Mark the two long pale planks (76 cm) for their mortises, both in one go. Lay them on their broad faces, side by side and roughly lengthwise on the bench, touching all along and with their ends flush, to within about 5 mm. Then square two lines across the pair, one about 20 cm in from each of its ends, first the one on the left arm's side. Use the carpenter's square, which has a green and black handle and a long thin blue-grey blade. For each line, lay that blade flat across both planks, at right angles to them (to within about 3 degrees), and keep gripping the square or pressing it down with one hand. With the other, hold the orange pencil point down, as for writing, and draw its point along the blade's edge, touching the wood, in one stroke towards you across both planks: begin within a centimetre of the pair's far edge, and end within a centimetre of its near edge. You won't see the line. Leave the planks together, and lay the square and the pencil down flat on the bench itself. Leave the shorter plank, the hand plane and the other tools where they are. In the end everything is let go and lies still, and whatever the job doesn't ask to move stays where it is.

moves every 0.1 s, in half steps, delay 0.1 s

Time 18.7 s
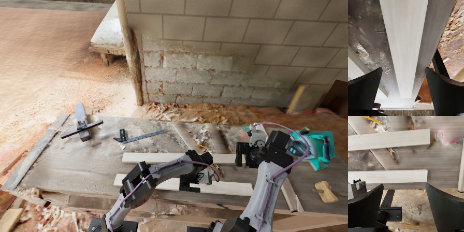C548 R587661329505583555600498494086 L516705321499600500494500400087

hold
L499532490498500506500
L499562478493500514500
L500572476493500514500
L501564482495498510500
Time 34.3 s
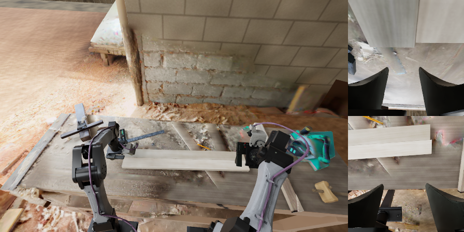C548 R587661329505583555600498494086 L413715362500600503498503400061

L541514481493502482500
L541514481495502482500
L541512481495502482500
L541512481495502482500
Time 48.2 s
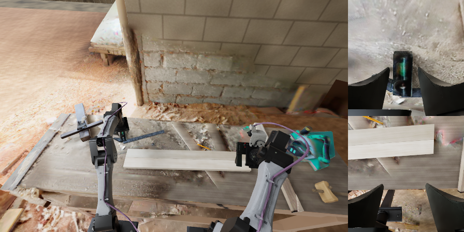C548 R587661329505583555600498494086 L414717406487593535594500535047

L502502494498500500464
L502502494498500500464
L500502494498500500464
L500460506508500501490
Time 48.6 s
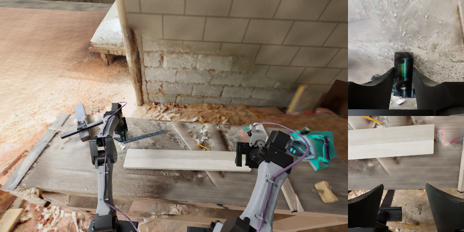C548 R587661329505583555600498494086 L414717406487593535594500535037

L499418516518500503490
L500396506518500503490
L500376498518500501490
L499354486518492501490
L497340480520484501490
L490366475520468501490
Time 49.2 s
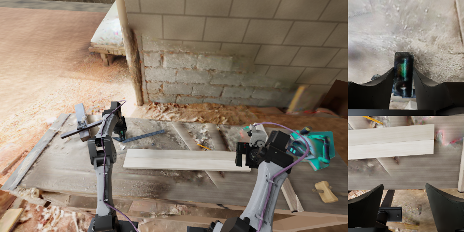C548 R587661329505583555600498494086 L414710403486593534593501536037

L484402473518454499490
L480438463512442497490
L479462457510436495490
L477466452510434497490
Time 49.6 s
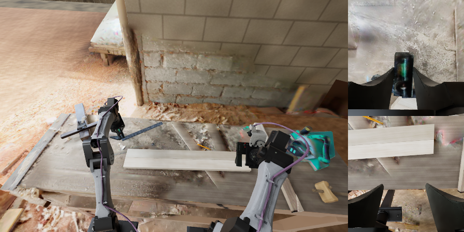C548 R587661329505583555600498494086 L412702398479592533584500555037

L477456454512432497490
L477446458516432499490
L477442454518432499490
L479448449516432499490
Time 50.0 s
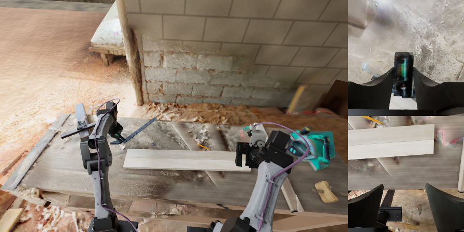C548 R587661329505583555600498494086 L409704391471593523562500578037

L479454447514432499490
L479460447512432499490
L479464447512432501490
L479464447514432501490
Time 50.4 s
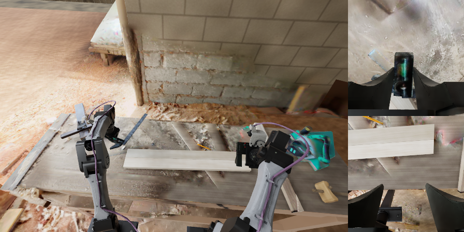C548 R587661329505583555600498494086 L407704382466593512534501594037

L479464449514432503490
L479464449514432503490
L477466448514432503490
L479476451512434503490
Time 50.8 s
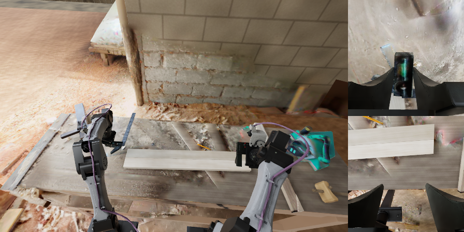C548 R587661329505583555600498494086 L404705374464593500502501600037

L479484449510436503490
L483492455508442503490
L487496459508450503490
L490506469508460505490
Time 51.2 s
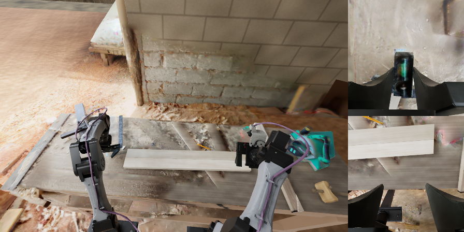C548 R587661329505583555600498494086 L402708366467593487472503596037

L494518476506470504490
L497524484506480504490
L497530490506488504490
L499530490504492502490
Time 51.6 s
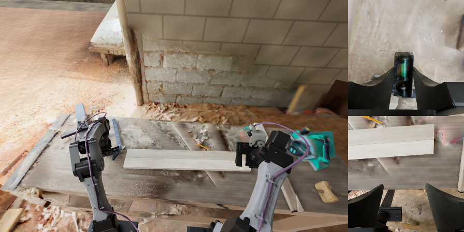C548 R587661329505583555600498494086 L401714364468593483459502591037

L499528488
L499518488
L501512486
L501506486
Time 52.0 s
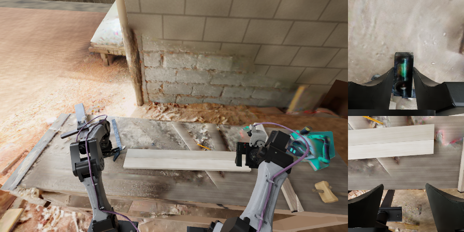C548 R587661329505583555600498494086 L401717364468593484458500591037

L501504488
L501504488
L501504488
L501504488
L501504488
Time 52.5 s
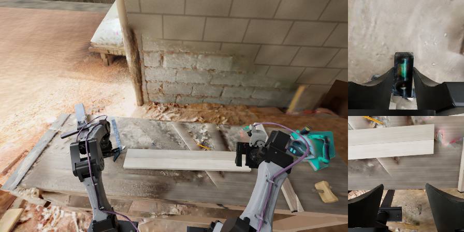C548 R587661329505583555600498494086 L401717364467593485457500590037

L501504488
R497496512502508506460 L501500488498498500520
R496490526501516512460 L501496488498498500520
R487496547496532528471 L498472502506498502518
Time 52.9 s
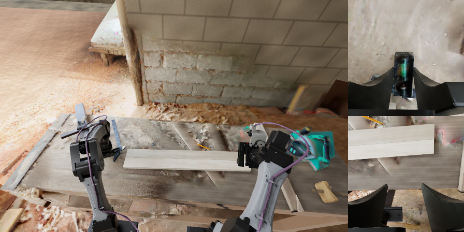C548 R587660329505583555600499492058 L401718363468593484457500590046

R478506565491544540492 L493448520516500505500
R469522572485558549500 L493424522516500505500
R465528574483566553500 L493400520514500505500
R463530578481572551500 L493374518516500505500
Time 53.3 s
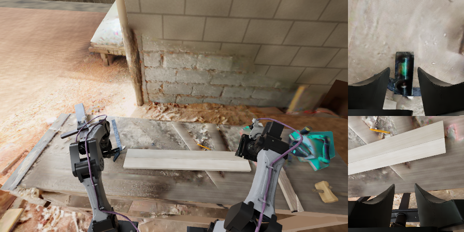C548 R584662339500586551595516473040 L401715363468593484457500590056

R461532580479576551500 L493358516518500505500
R457536583477578547500 L500374506512510501519
R457540583473580544500 L504398500506520494519
R455544583471582542500 L515448487493540482510
